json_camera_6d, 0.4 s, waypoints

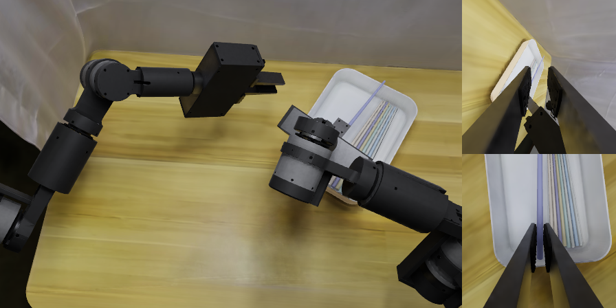R 191 -7 861, 27 8 96, 77 58 -26, 7. L 79 -132 819, 84 -8 53, 44 -46 -77, 19. Camera 857, 0 -42 -91
{"right": {"position": [0.191, -0.007, 0.861], "rotation": [0.576, -0.812, -0.094, 0.773, 0.578, -0.260], "gripper": 0.007}, "left": {"position": [0.079, -0.132, 0.819], "rotation": [-0.304, -0.884, 0.355, 0.441, -0.461, -0.770], "gripper": 0.019}}

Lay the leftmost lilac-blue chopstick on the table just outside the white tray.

{"right": {"position": [0.106, 0.005, 0.864], "rotation": [0.159, -0.987, -0.014, 0.987, 0.158, 0.036], "gripper": 0.003}, "left": {"position": [0.079, -0.132, 0.819], "rotation": [-0.304, -0.884, 0.355, 0.441, -0.461, -0.770], "gripper": 0.018}}
